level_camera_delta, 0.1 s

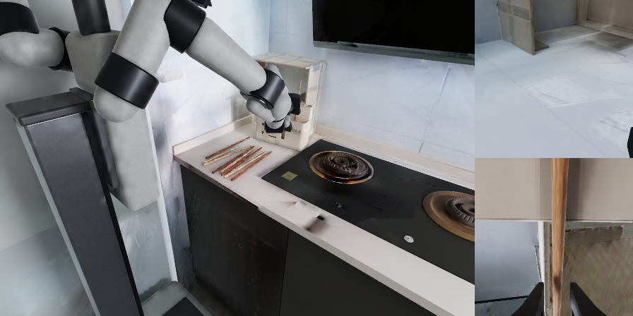R 230 338 1075, 57 -8 82, -82 1 57, 15. L -114 55 1042, 54 61 58, -43 79 -43, 89. Camera 557, 0 49 87, 100 1 0

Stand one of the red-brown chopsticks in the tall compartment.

R500500500500500500501
